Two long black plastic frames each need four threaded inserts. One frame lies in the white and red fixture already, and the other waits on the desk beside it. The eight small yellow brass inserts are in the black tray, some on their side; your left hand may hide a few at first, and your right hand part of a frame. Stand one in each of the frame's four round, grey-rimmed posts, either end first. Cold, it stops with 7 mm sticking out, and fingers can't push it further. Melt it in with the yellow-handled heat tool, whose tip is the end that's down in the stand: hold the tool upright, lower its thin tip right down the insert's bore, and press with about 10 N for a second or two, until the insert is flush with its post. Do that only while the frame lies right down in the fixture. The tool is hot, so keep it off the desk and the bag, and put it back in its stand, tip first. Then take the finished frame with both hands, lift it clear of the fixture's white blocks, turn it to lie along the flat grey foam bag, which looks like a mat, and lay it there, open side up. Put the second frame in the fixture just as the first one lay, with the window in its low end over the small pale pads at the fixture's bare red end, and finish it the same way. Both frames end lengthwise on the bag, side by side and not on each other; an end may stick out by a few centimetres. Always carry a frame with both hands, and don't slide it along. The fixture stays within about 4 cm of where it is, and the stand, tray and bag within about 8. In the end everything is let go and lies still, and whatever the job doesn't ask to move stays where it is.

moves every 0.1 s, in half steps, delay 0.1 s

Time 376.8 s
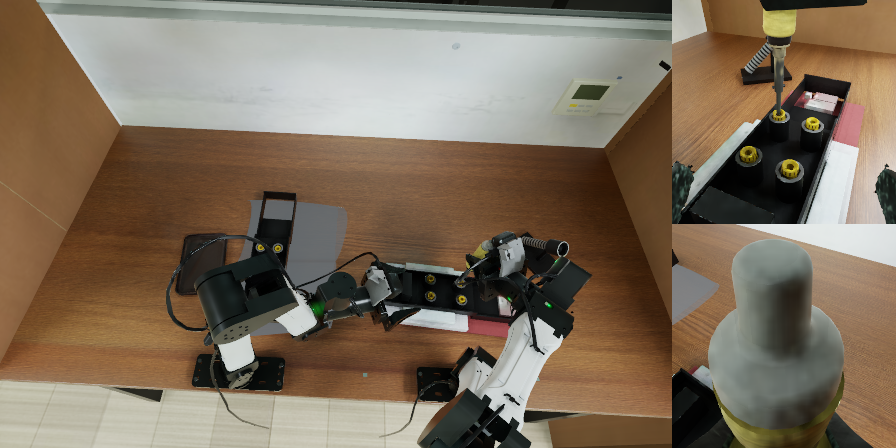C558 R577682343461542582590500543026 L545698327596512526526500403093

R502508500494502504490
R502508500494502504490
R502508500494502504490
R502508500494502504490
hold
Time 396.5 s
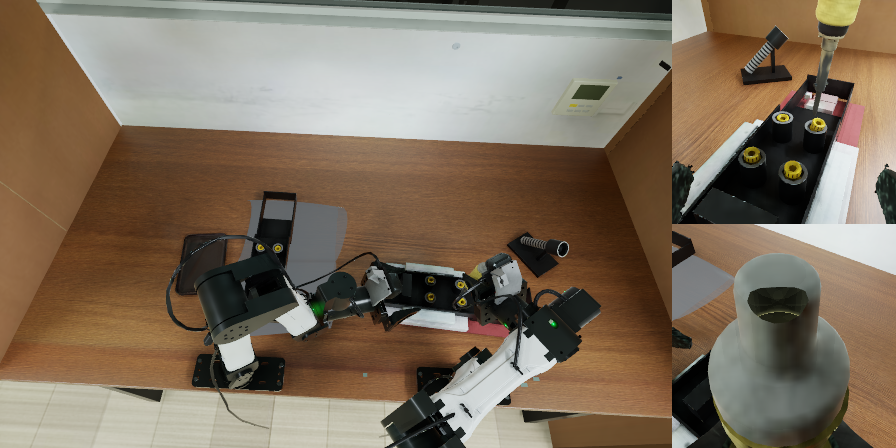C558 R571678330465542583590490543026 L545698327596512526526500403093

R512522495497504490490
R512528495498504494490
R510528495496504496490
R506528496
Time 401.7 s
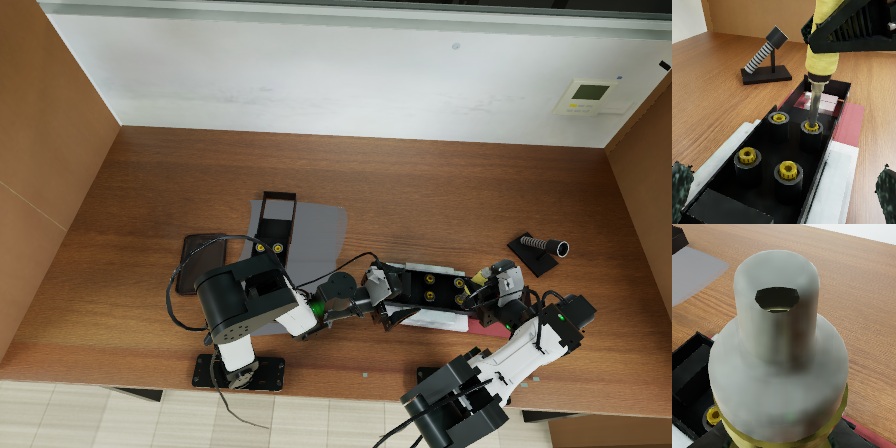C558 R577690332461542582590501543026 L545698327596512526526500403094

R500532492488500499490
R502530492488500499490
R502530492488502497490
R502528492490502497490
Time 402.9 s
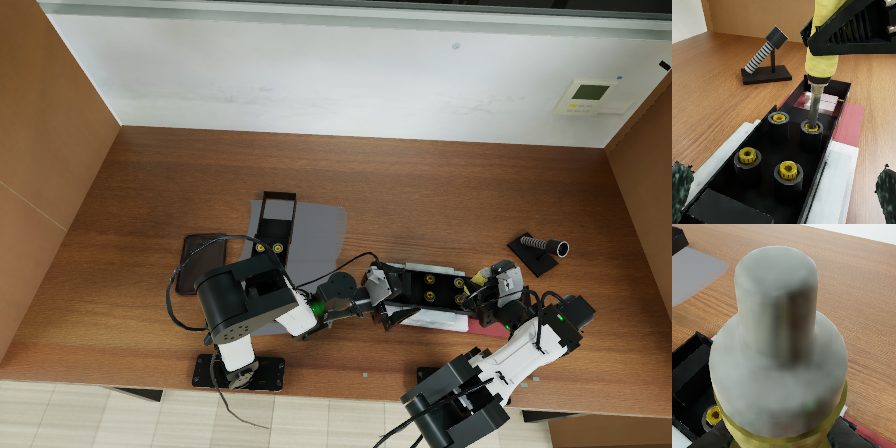C558 R577691333461541582590502543026 L545698327596512526526500403094

R502532492488502497490
R501532490488502497490
R501532490488502495490
R501530490488500495490
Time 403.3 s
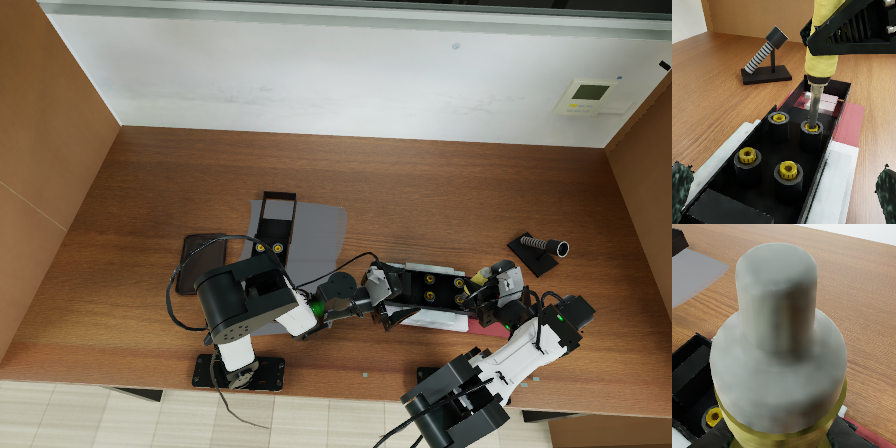C558 R576691333461541582590502543026 L545698327596512526526500403094

R499532490488500495490
R501532490488500495490
R501530490488500495490
R501532490488500495490
R501532490488500495490
R501530490488500495490
R501532490488500495490
R502530492488500495490
R501530490488500497490
R501532490488500497490
R502532492488500495490
R502530492488500495490
R501532490486500495490
R501532490486502495490
R501532490486502495490
R501532490486502495490
R503532490486502497490
R503532490486502495490
R506510496492500494490
R506490502496498494490
R508480504498498494490
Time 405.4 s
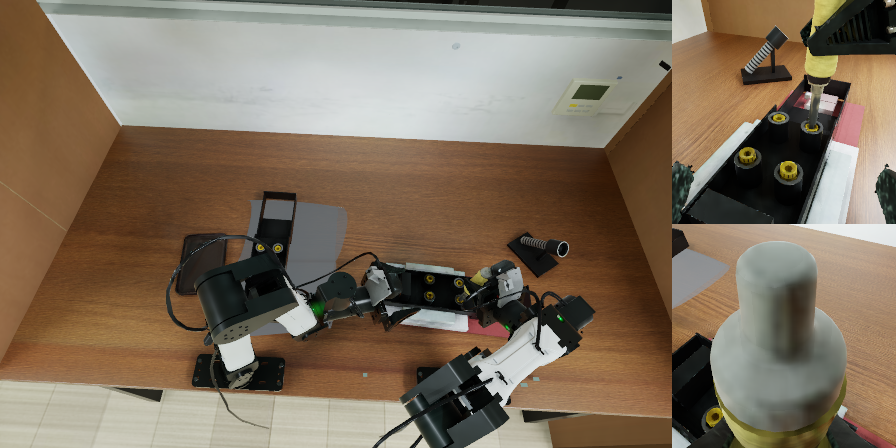C558 R576691333460541582590502543026 L545698327596512526526500403094

R510470503500500492490
R510460503499500490490
R510450505501500490490
R510444505503500490490
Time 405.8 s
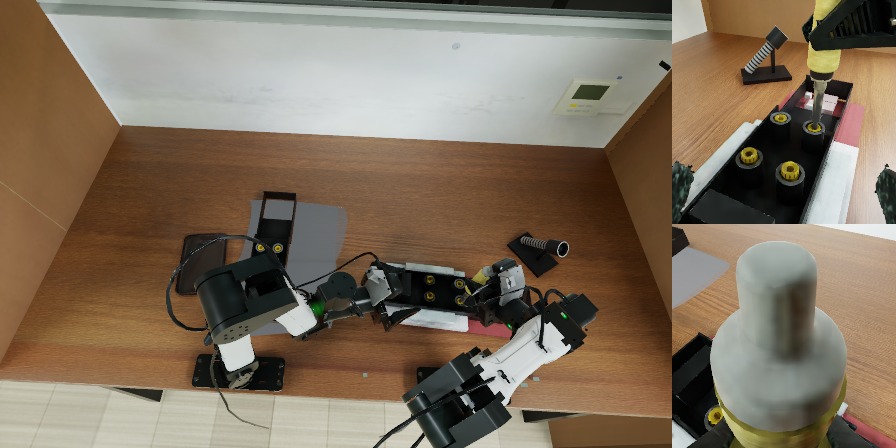C558 R577689332461543581591503542026 L545698327596512526526500403094

R508444506506500492490
R508442506506498492490
R506442506506498492490
R502450504506498494490
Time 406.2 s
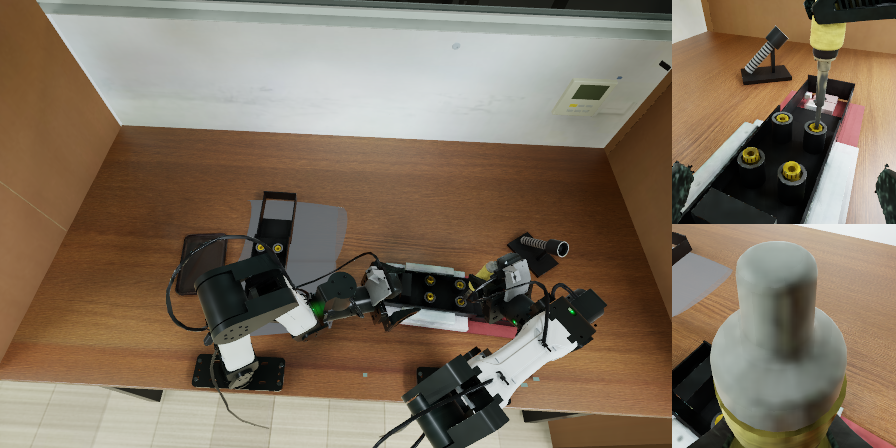C558 R577684332461544581591504542026 L545698327596512526526500403094

R498460502504498498490
R498468502
R502470506508498496490
R504470506508498494490
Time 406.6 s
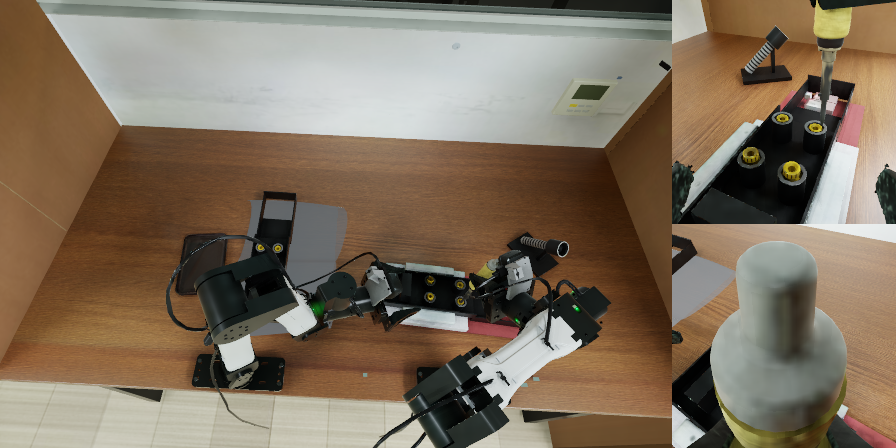C558 R576682332460545580590506542026 L545698327596512526526500403094

R502470506508498494490
R502470506508498494490
R504470506508498494490
R502476506508500496490
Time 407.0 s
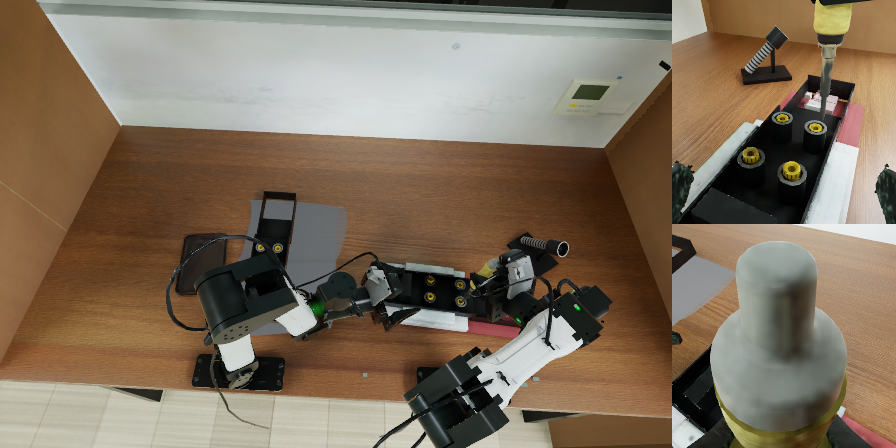C558 R577680332461545580591504542026 L545698327596512526526500403094

R500486504506498498490
R498490502
R498492502
R498494502
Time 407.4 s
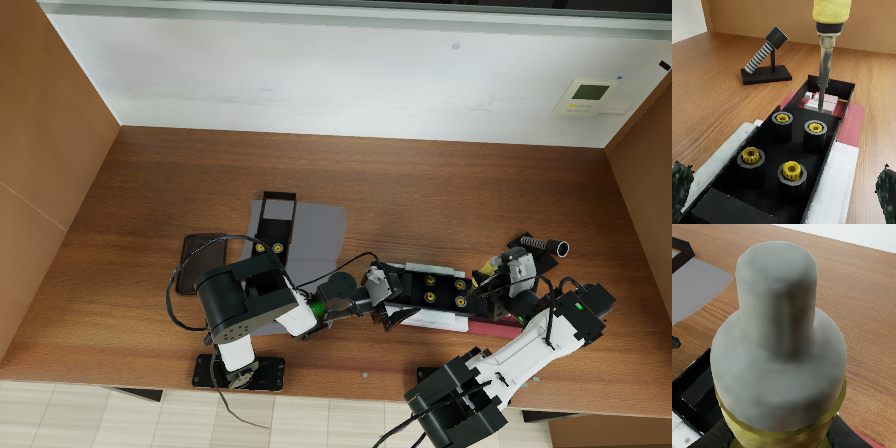C558 R577678332461544581590502543026 L545698327596512526526500403094

hold
hold
hold
hold
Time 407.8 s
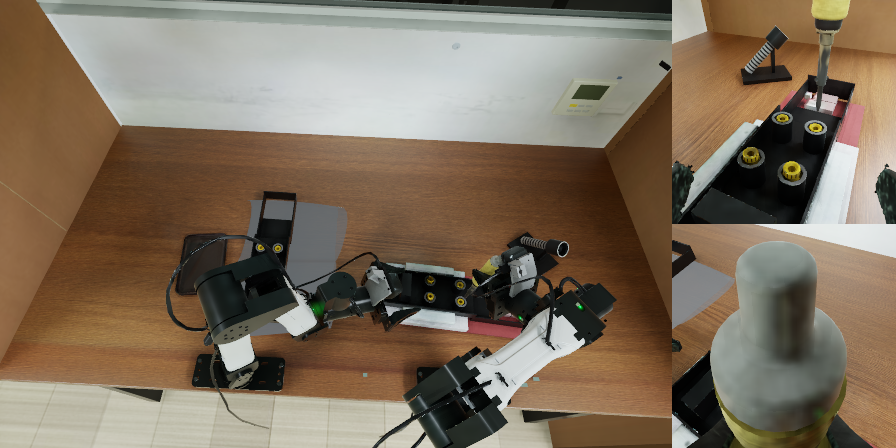C558 R577678332460544581590503543026 L545698327596512526526500403094

R484500499502492498490
R466498498504484496490
R452498497508476494490
R448498495508474494490
R448502493506474496490
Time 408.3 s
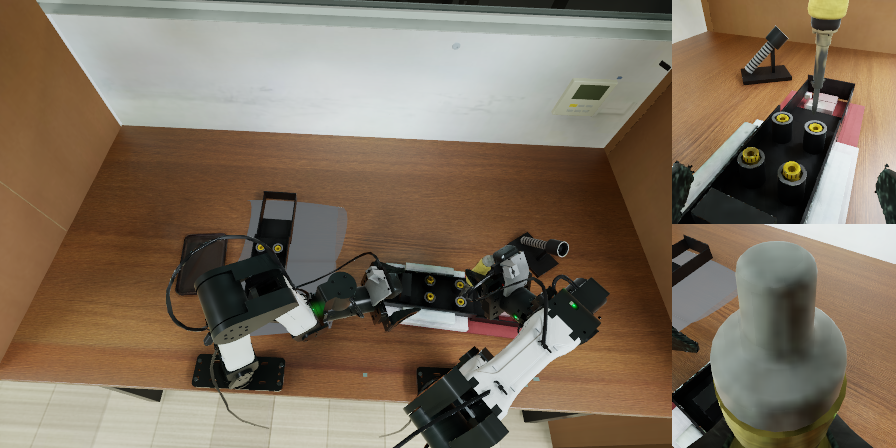C558 R571676332453542578585498552026 L545698327596512526526500403094

R448506493506474496490
R450508493506474496490
R449512491502474498490
R451516491498476502490
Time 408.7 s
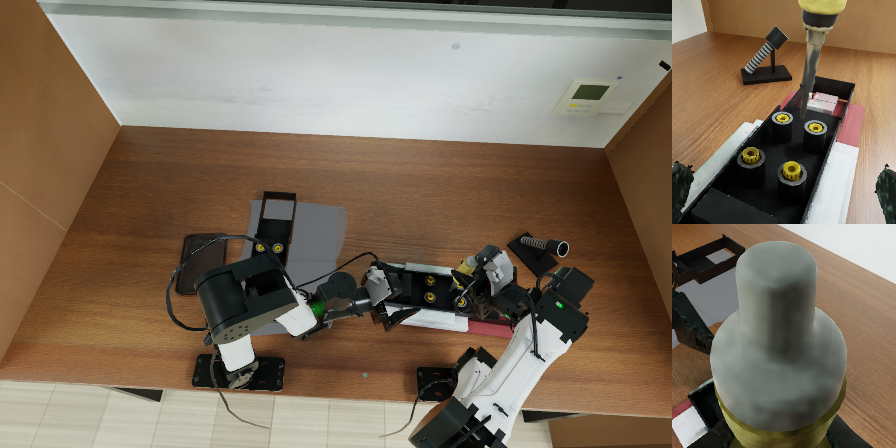C558 R563675331445541572576490564026 L545698327596512526526500403094

R455518490498480502490
R472522491494488502490
R486524493490496505490
R494532498490502505490
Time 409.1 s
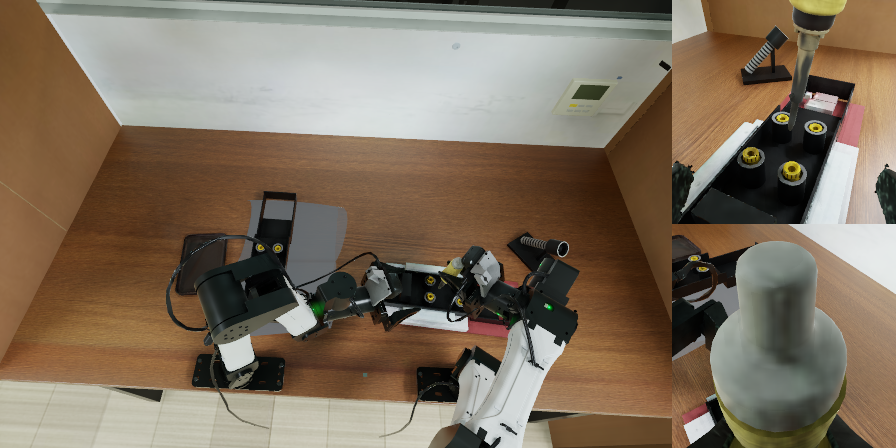C558 R557674331437539567567486572026 L545698327596512526526500403094

R492538498490502505490
R488544497488502505490
R490546497486504505490
R494542496486506505490
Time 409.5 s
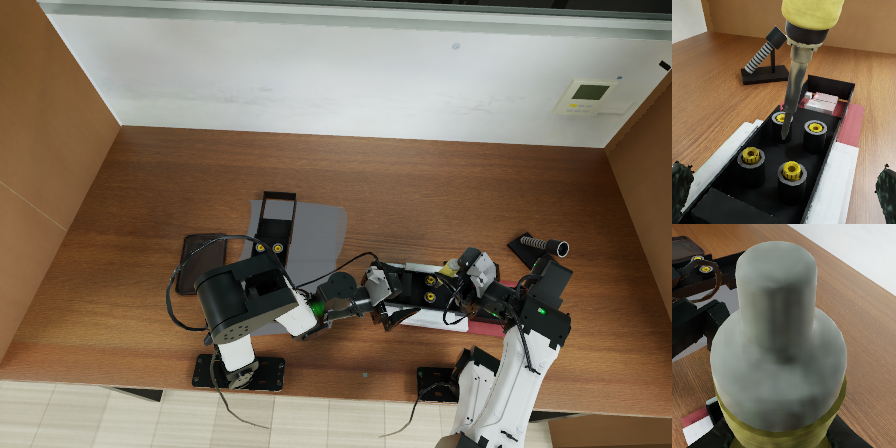C558 R555676331436538566566484573026 L545698327596512526526500403094

R500536496486506503490
R502530498488506503490
R504528498490504501490
R502528498490504501490
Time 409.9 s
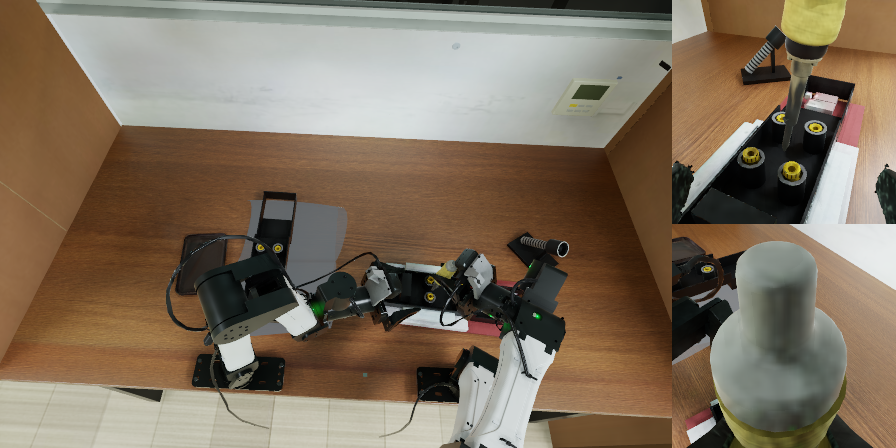C558 R555677331436538566567487573026 L545698327596512526526500403094

R502528498490504501490
R502522500492504498490
R502512500
R502506500
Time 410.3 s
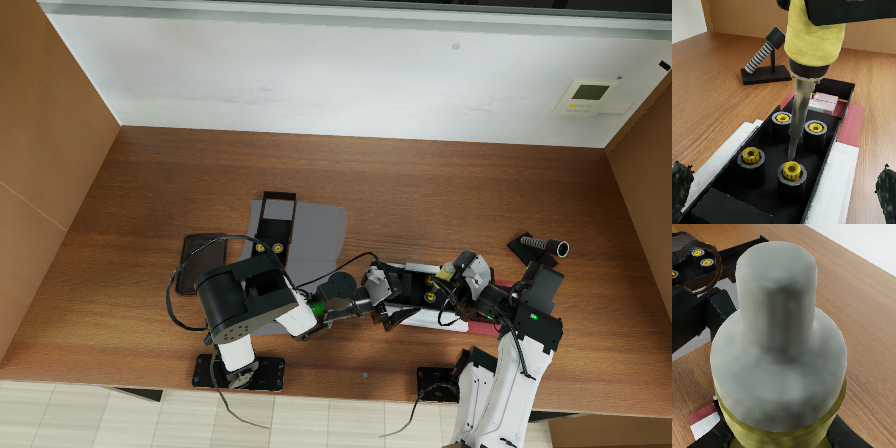C558 R555680331437541566568489572026 L545698327596512526526500403094

hold
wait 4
R502502502498500502490
R504506506496500504490
R504508508494500506490
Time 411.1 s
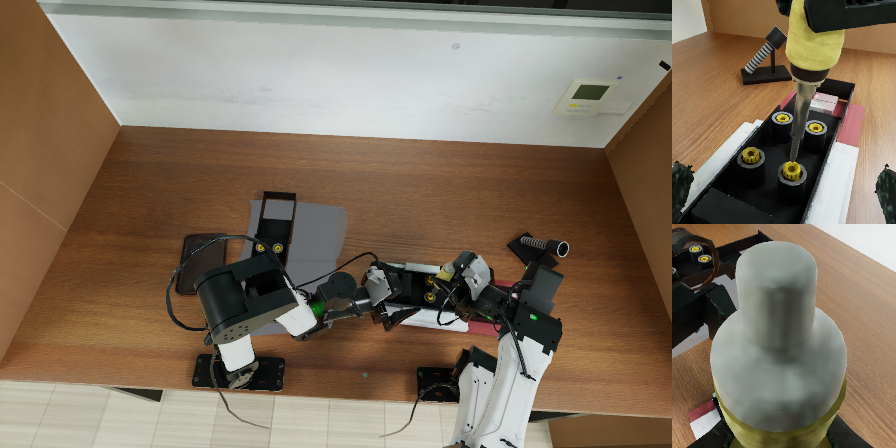C558 R555680331437541566569490572026 L545698327596512526526500403094

R505512510492498506490
R505510510492498506490
R505510510492498506490
R504506508494500504490
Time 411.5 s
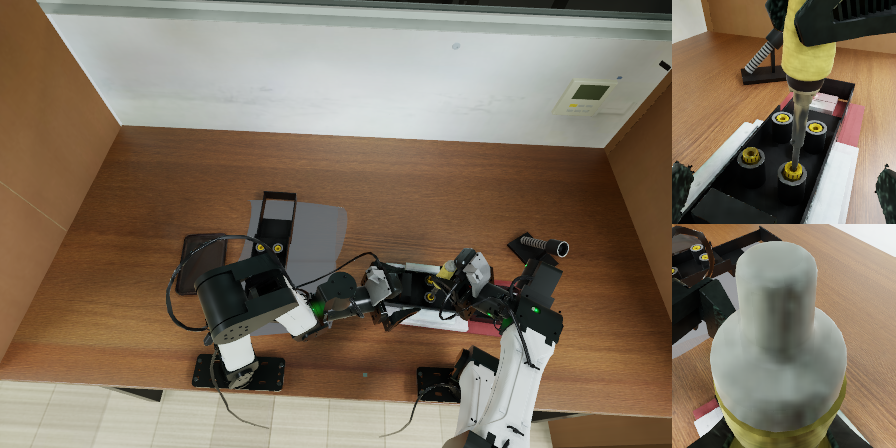C558 R556683332436543563569497572026 L545698327596512526526500403094

R502504506496500504490
R502502506
R502504506496500504490
R502506506494500504490
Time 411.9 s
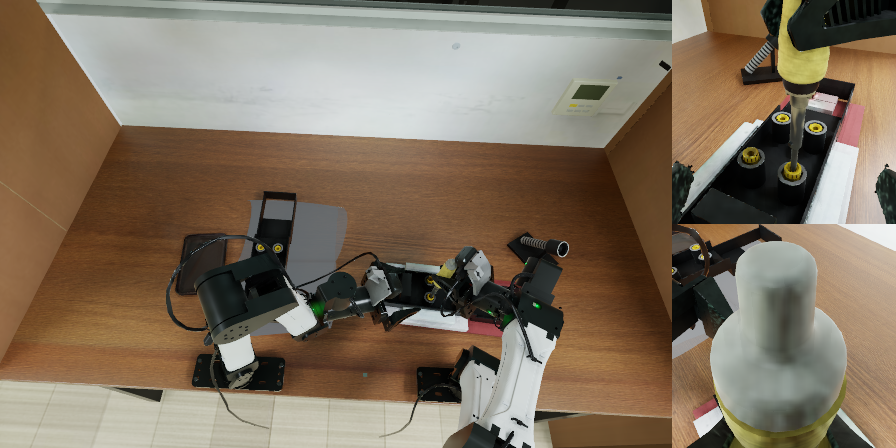C558 R556683333435543563569498572026 L545698327596512526526500403094

R504508506494500504490
R504508508494498504490
R504508508494498504490
R502506506
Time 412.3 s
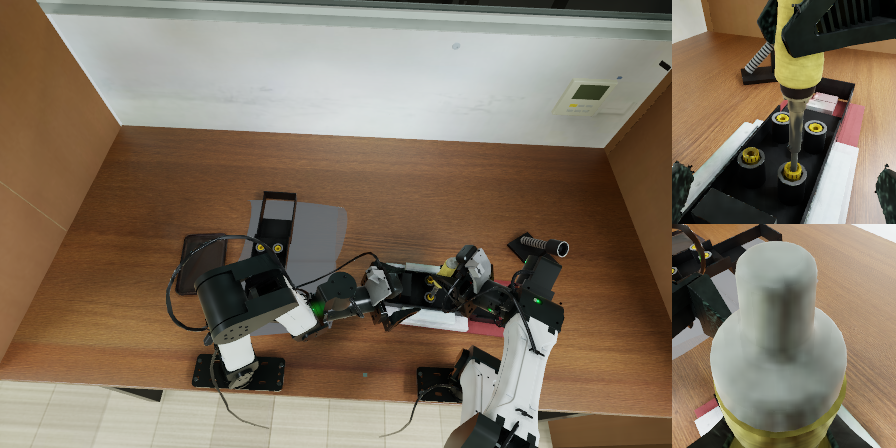C558 R557685334434544561569502572026 L545698327596512526526500403094

R502500504
hold
hold
hold
hold
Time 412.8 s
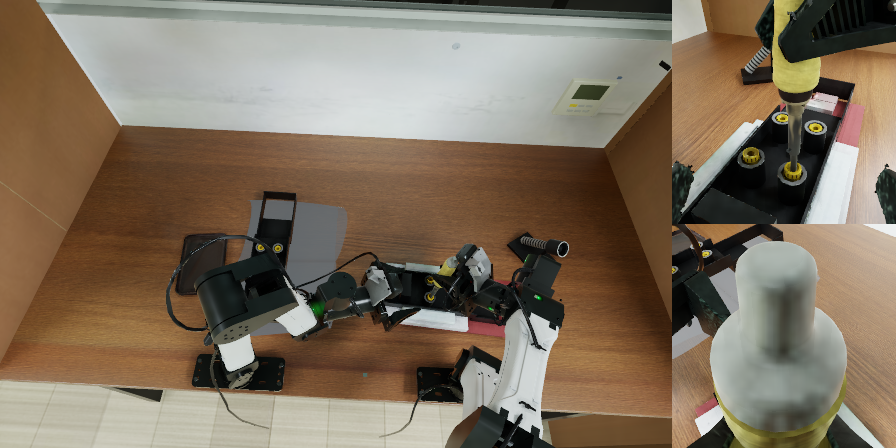C558 R557686334434544560569503573026 L545698327596512526526500403094

hold
R500496502
R500496500
R500496500
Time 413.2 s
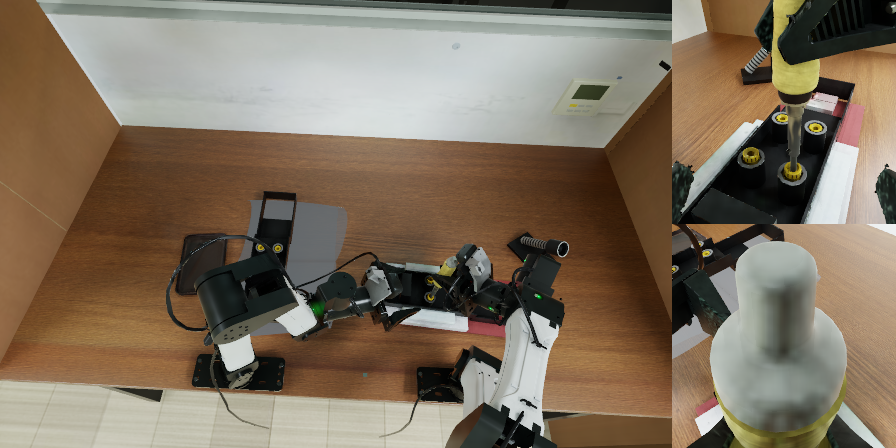C558 R557686334433544560568504573026 L545698327596512526526500403094

R500496500
R498496500
R498496500
R498502500500500502490
R498510498
R498516498498500502490
R498520498
R498524498
R500526498
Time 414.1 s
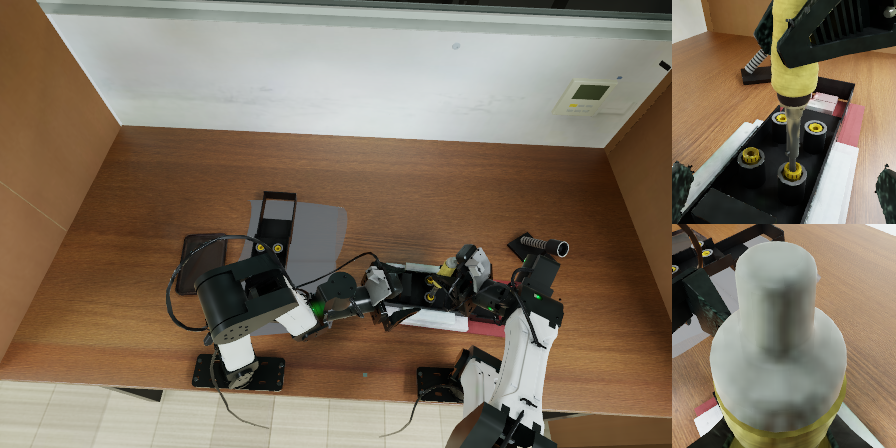C558 R557687334433544560568503573026 L545698327596512526526500403094

R500530496
R498530496
R498528496
R498528496
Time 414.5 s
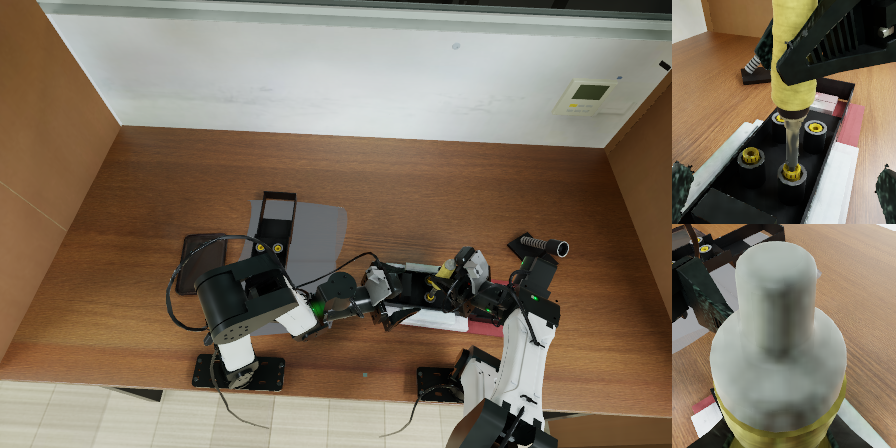C558 R557689334433543560568504573026 L545698327596512526526500403094

R500532496496502498490
R502538494494504496490
R504540494494504494490
R506542494494504492490
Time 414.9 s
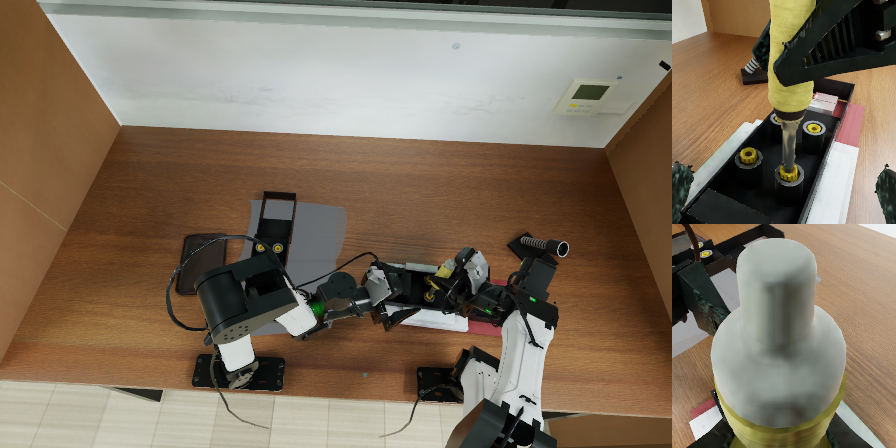C558 R557689335432541561568503573026 L545698327596512526526500403094

R508542494492504492490
R508542494492504492490
R506542494492504492490
R506542494492504492490
R506542492492504492490
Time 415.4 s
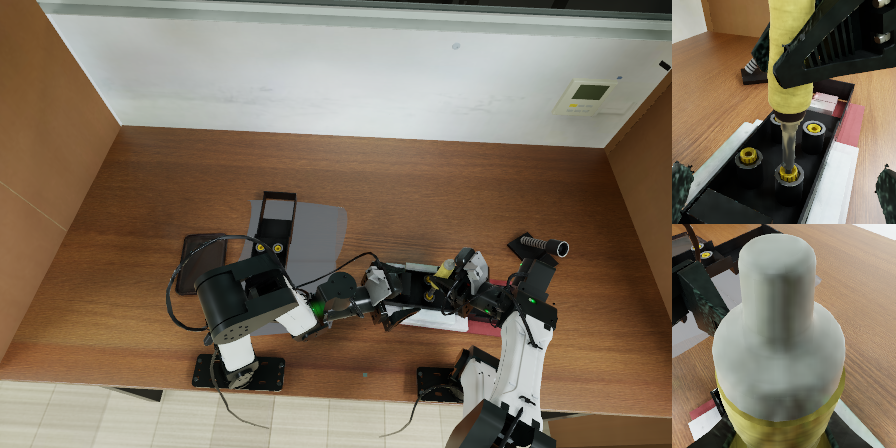C558 R556689335432541561568503573026 L545698327596512526526500403094

R508544492489504491490
R506544492489504491490
R506544492489504491490
R508546494489504491490
R508546494489504491490
R508546494489504491490
R508548494489504491490
R510548493489506491490
R510548493489506491490
R510548493489506491490
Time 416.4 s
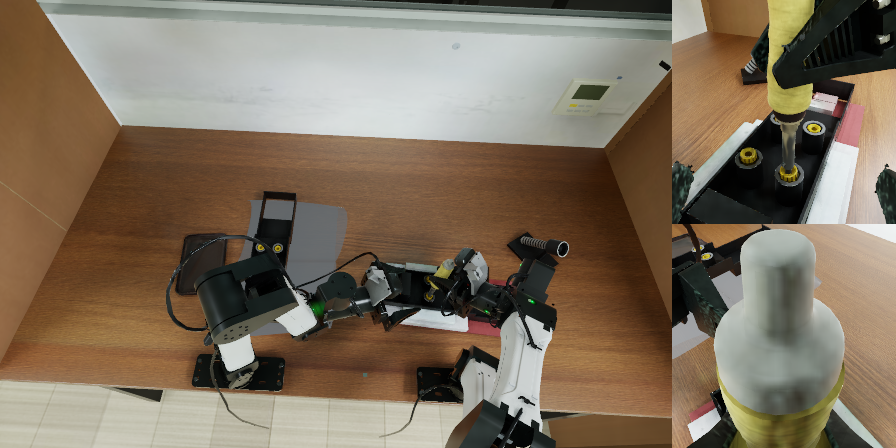C558 R556689335432540561568503574026 L545698327596512526526500403094

R510548491487506489490
R508548492487504489490
R510548491487506489490
R510548493487506489490
R510548493487506489490
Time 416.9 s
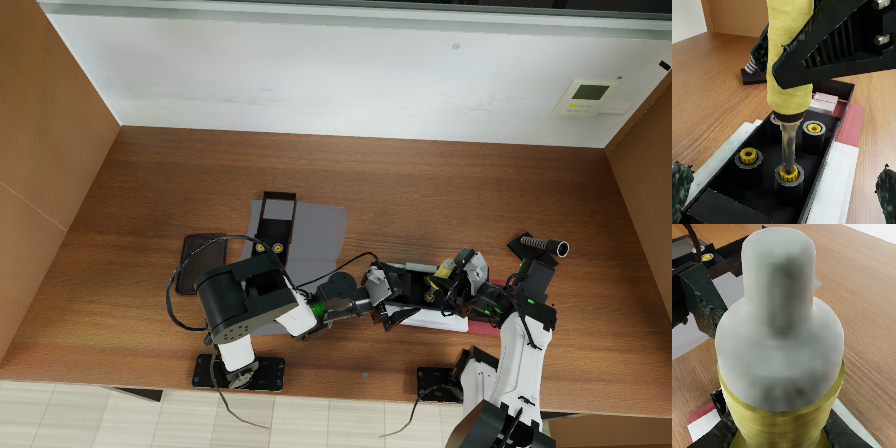C558 R556689335431539561567502574026 L545698327596512526526500403094

R510546493487506491490
R512546493487506489490
R510546493487506489490
R510546491487506489490
R510546491485506489490
R512546493485506489490
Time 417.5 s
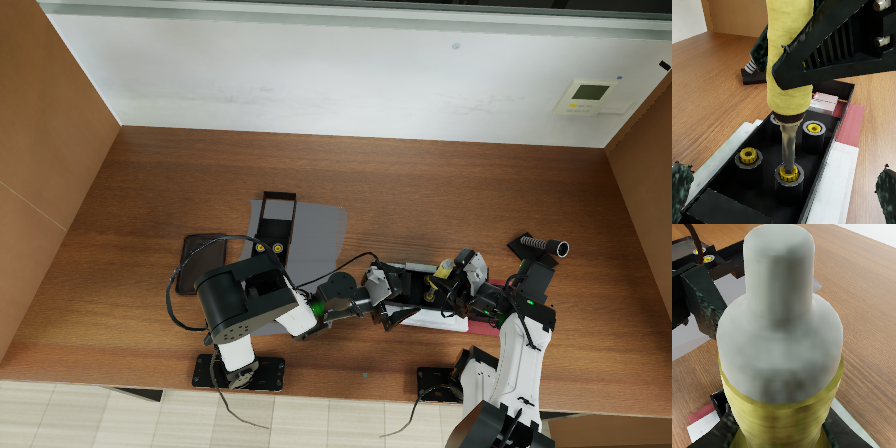C558 R556689335431539561567502574026 L545698327596512526526500403094

R512546493485506489490
R500500500500500500490
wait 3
R502508500
R502514500
R502520500
R500526500
R502530500
R504534498
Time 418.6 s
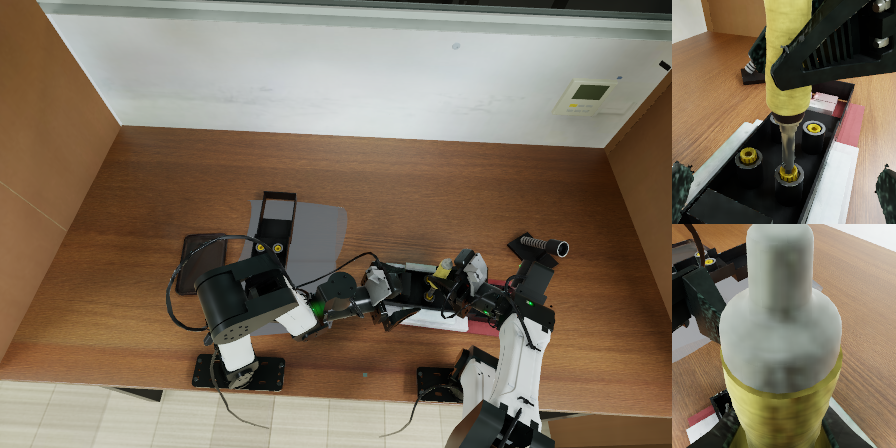C558 R556689335430536562567502575026 L545698327596512526526500403094

R504534498494502496490
R504536498494502494490
R506536498492504492490
R506536498490504493490
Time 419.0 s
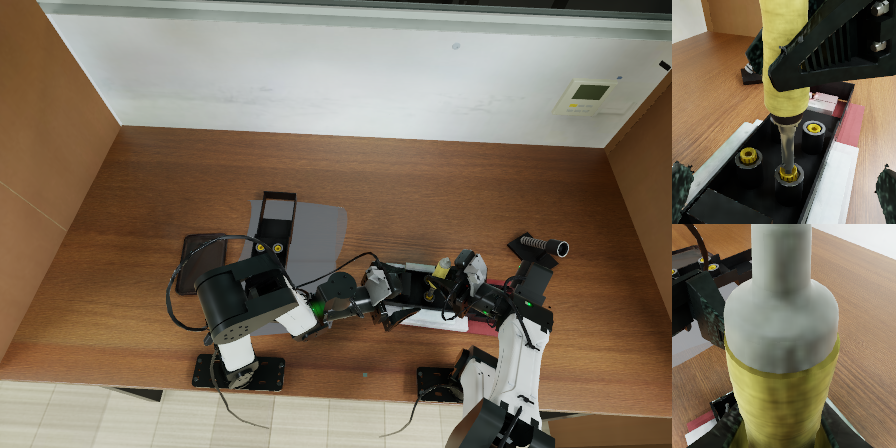C558 R555689335429534562566501575026 L545698327596512526526500403094

R508536498490504493490
R508536498490506493490
R508536498490506493490
R508536498490506493490
R508538498490506493490
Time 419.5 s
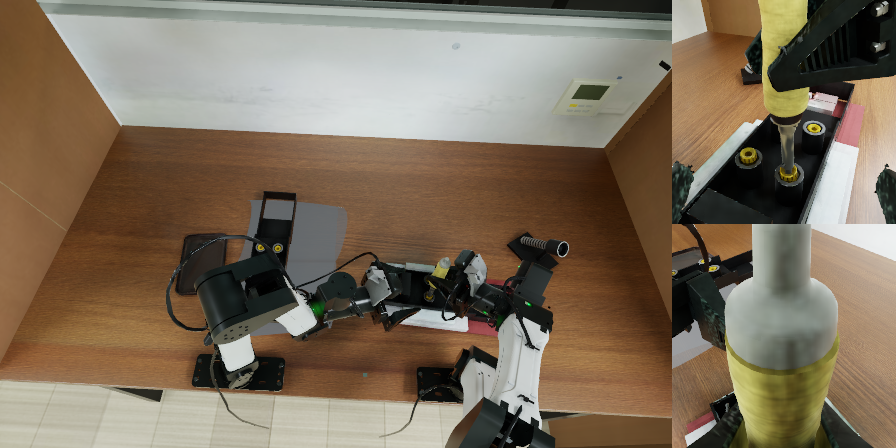C558 R555689335429534562566501575026 L545698327596512526526500403094

R508538498490506493490
R508538496490506493490
R508538496489506491490
R508538496489506491490
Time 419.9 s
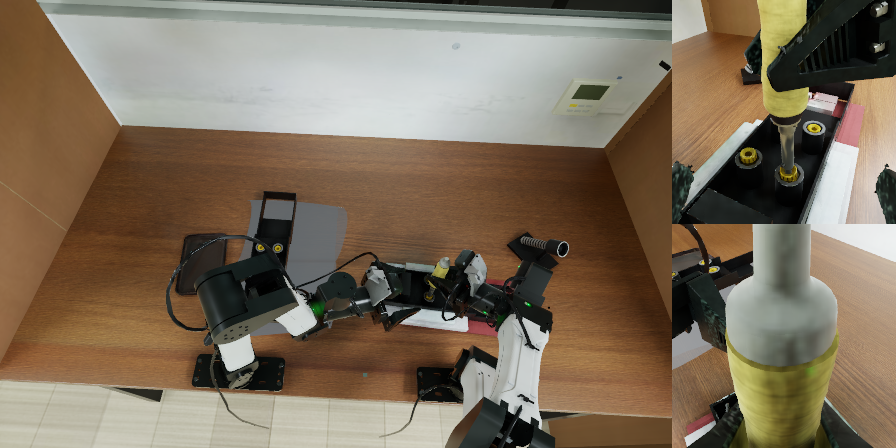C558 R555689335429533562566501575026 L545698327596512526526500403094

R508538496489506491490
R510538497489506491490
R510538497489506491490
R508538496489506491490
R508538496489506491490
R508538496489506491490
R510538497489506491490
R510538497489506491490
R508538496489506491490
R508538496489506491490
R508538496489506491490
R508538498489506491490
R510540497489506491490
R510540497489506491490
R510540495487506491490
R508540496489506491490
R508542496489506491490
R508542496487506491490
R510542495487506491490
R510542497487506491490
R510542497487506491490
R508542496487506491490
R510542495487506491490
R510542495487506491490
R508542496487506491490
R508542496487506491490
R508542496487506491490
R510542495487506491490
R510542497487506491490
R510542495487506491490
R508542496487506491490
R508542496487506491490
R508542496487506491490
R500500500500500500490
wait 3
R502492502
R504480506502500496490
R504474506
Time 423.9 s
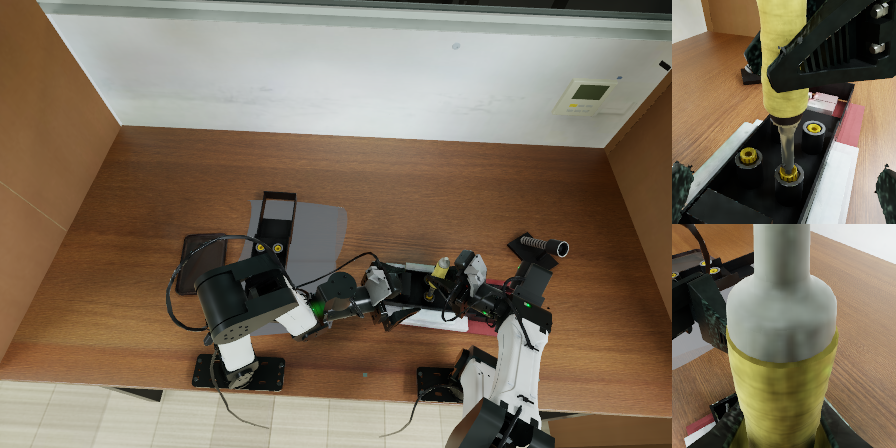C558 R555689335428533561565501576026 L545698327596512526526500403094

R504468508506500496490
R502470506506500498490
R502474504504500500490
R502476504
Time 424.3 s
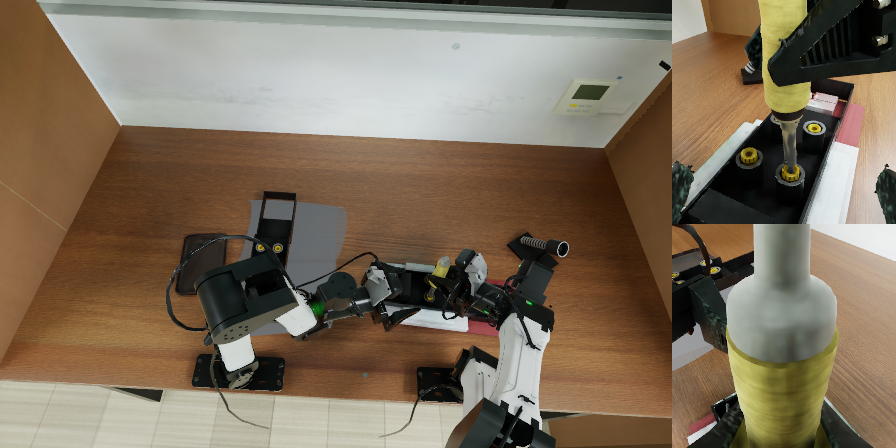C558 R555688335429534561566502575026 L545698327596512526526500403094

R500476504
R500476504
R500476504
R500480504
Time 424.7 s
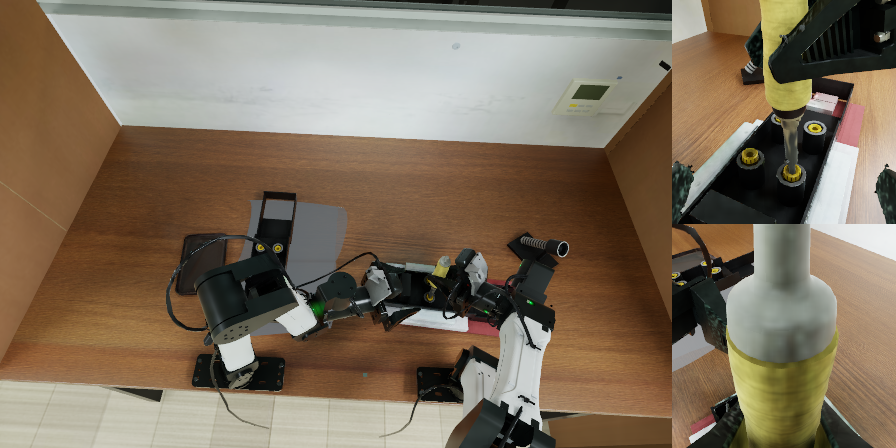C558 R555687335429534561566502575026 L545698327596512526526500403094

R500486502
R500490502
R500494502
R498496500
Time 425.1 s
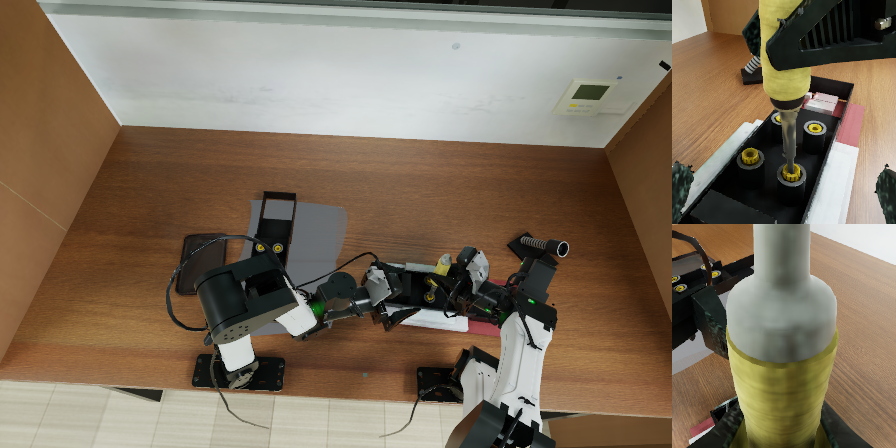C558 R555686335429534561566502575026 L545698327596512526526500403094

R500496500
hold
hold
hold
hold
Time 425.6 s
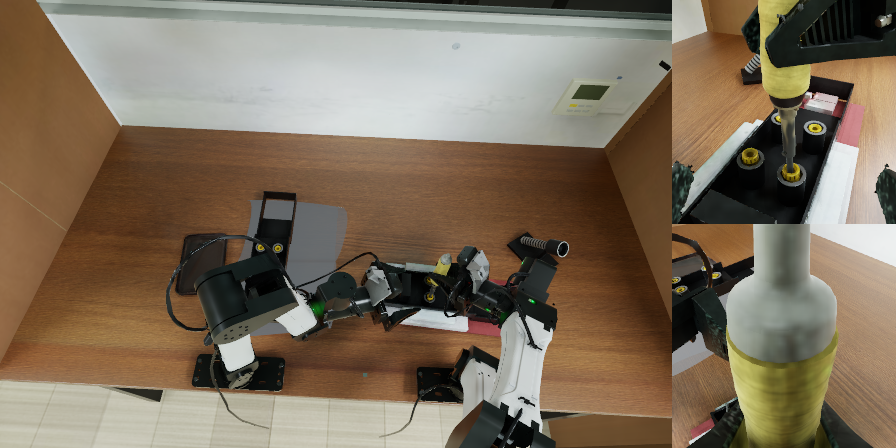C558 R555685335428533561565502576026 L545698327596512526526500403094

R498506498
R498514496498500500490
R498520496
R498524496
R498530496
R498536494
R498536492
R498536492496502498490
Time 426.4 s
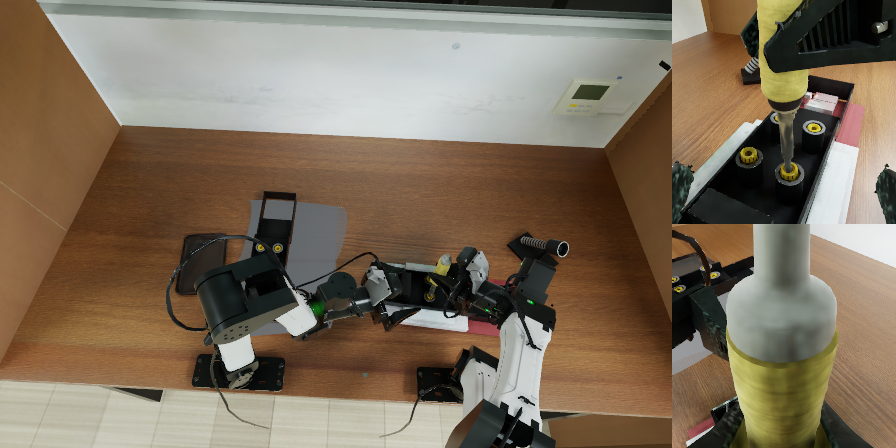C558 R555687335428533562566501575026 L545698327596512526526500403094

R498536492
R499540490494502498490
R499540490492502498490
R499542490492502496490
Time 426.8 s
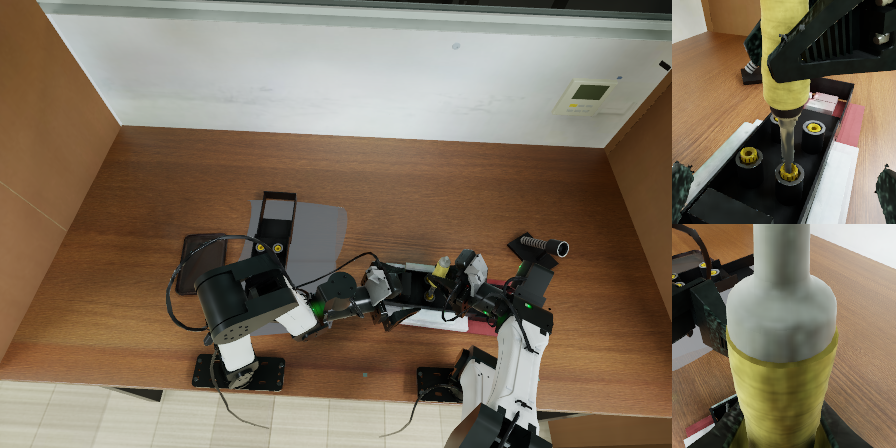C558 R555688335429533562566499576026 L545698327596512526526500403094

R500544492492504496490
R502542494492504494490
R504540492490504497490
R504538494490504497490
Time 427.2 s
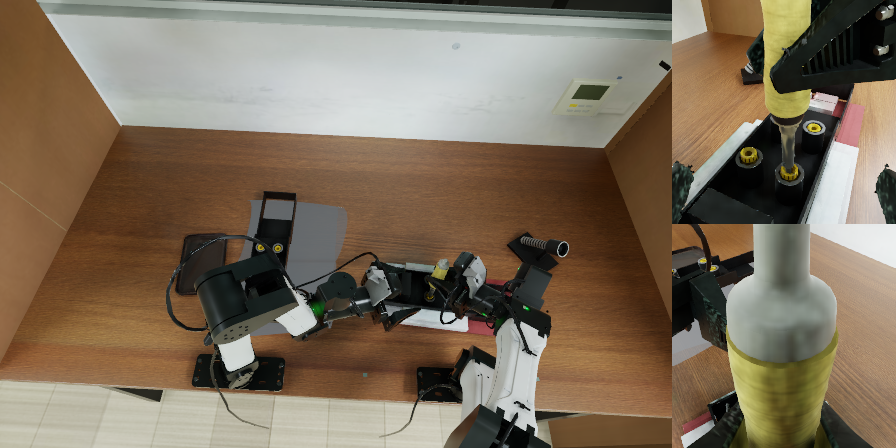C558 R555689335429533563566498575026 L545698327596512526526500403094

R502538494490504497490
R502538492490504497490
R502538494490504497490
R504540494490504497490
R504538494488504497490
R504538494488506497490
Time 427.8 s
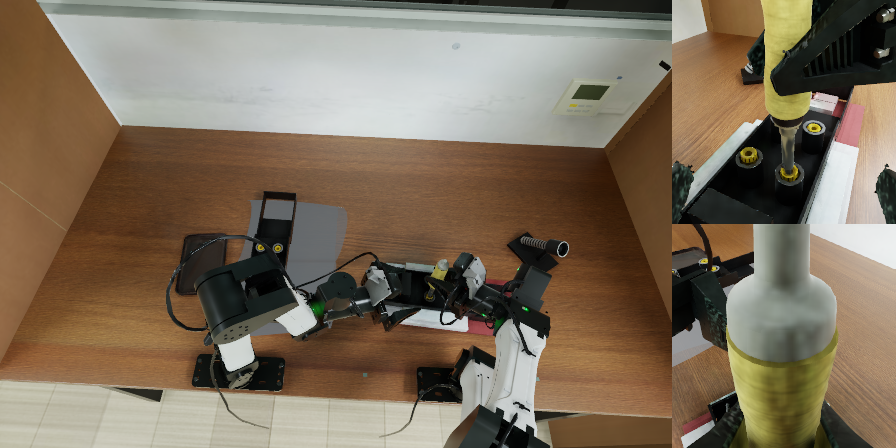C558 R555689334429532563565498576026 L545698327596512526526500403094

R504536494490504497490
R504534494488504497490
R504532494488504497490
R504530496488504497490
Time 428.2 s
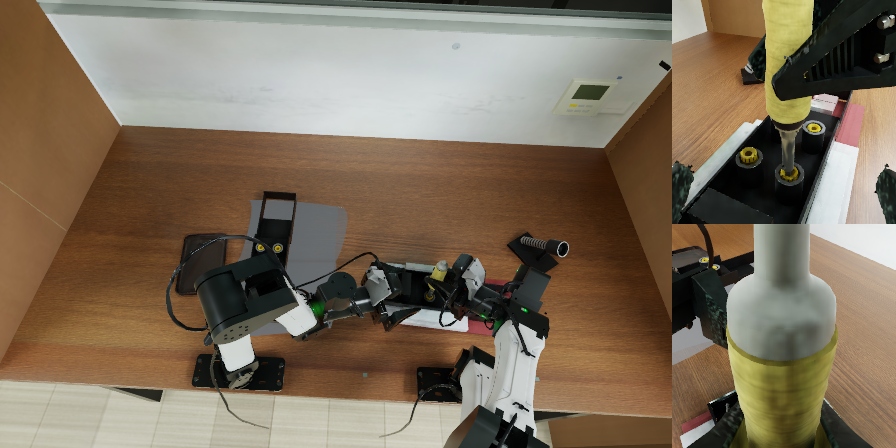C558 R554690334429532563565497576026 L545698327596512526526500403094

R504530496488504497490
R504528496488506497490
R506528496488506497490
R506528498488506497490
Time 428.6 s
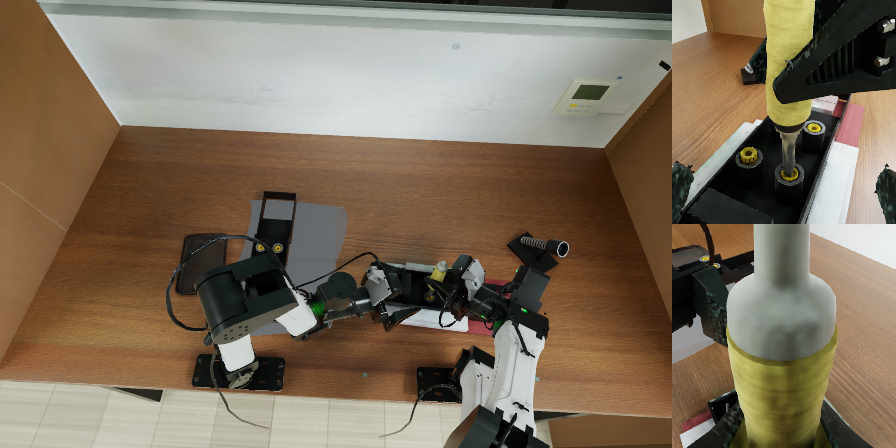C558 R554690334429532563565496576026 L545698327596512526526500403094

R506526498488506497490
R506526498488506499490
R506526498488506497490
R504526498488506499490
R506526498488506499490
R506526498488506497490
R504526496488506497490
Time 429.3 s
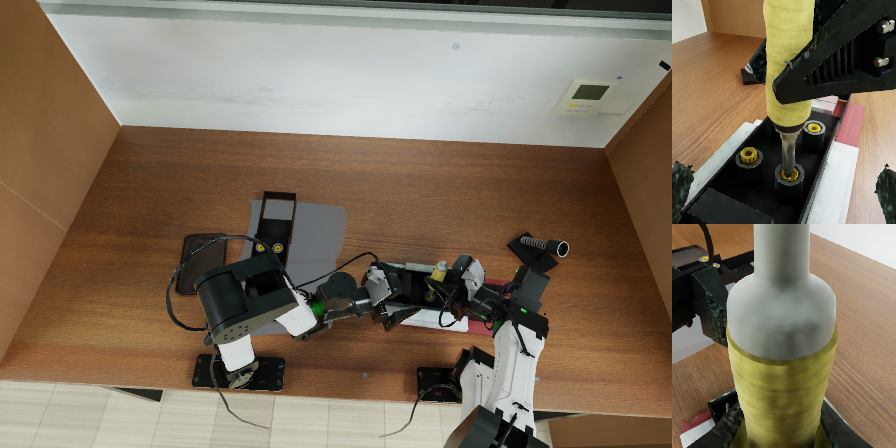C558 R554690334429532563565497576026 L545698327596512526526500403094

R504526496488504497490
R506526496488506497490
R506526498488506497490
R506526498490506497490
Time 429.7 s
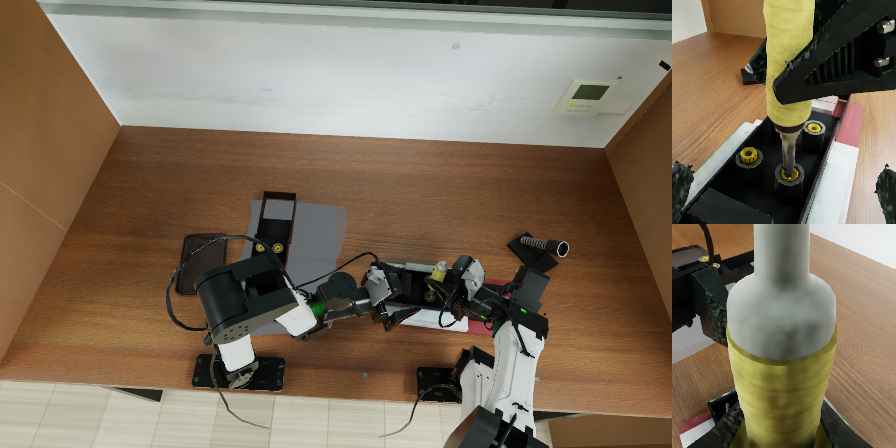C558 R554690334429532563565497576026 L545698327596512526526500403094

R506526498488506497490
R506526496488506497490
R506526496488506497490
R506526498488504497490
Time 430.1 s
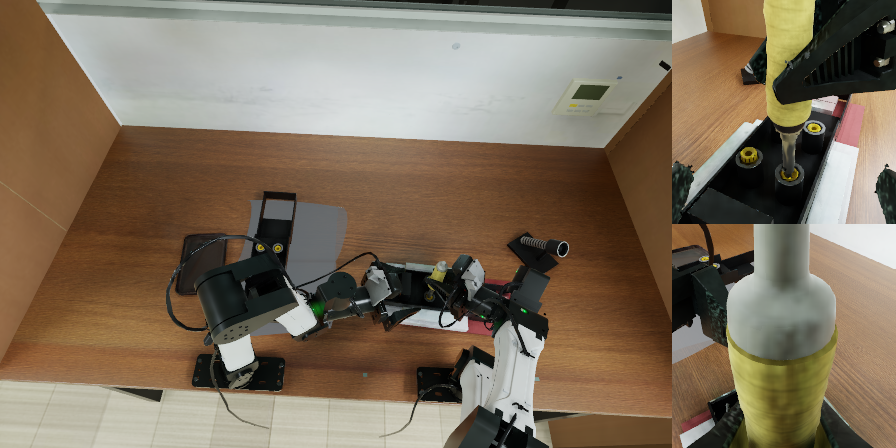C558 R554690334429532563565497576026 L545698327596512526526500403094

R506526498490504497490
R506526498490504497490
R504526498488504497490
R506506508494502498490
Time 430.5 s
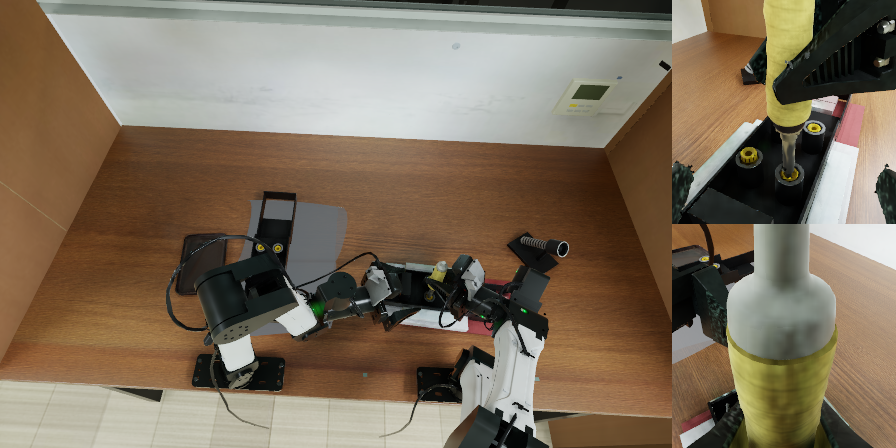C558 R554690334429532563565497576026 L545698327596512526526500403094

R509486516498500500490
R509476516
R509466514
R507456512
R507444512508500496490
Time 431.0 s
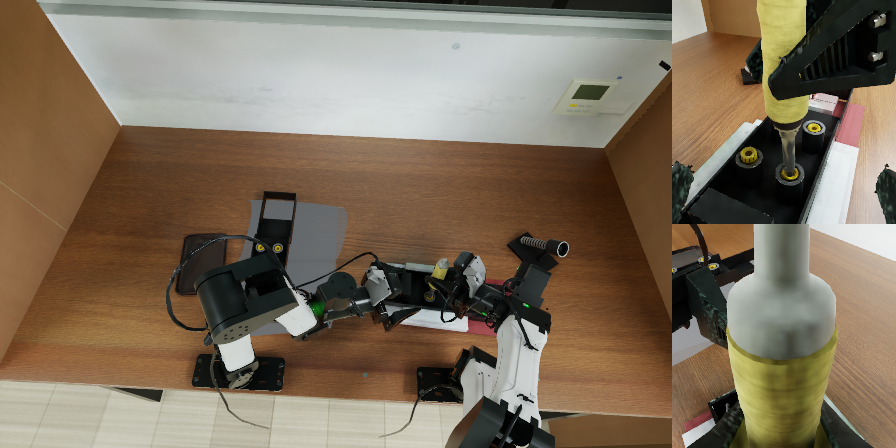C558 R555690335429534562566501575026 L545698327596512526526500403094

R505436510510500497490
R503432510512498497490
R503430510512498497490
R503426510514498495490
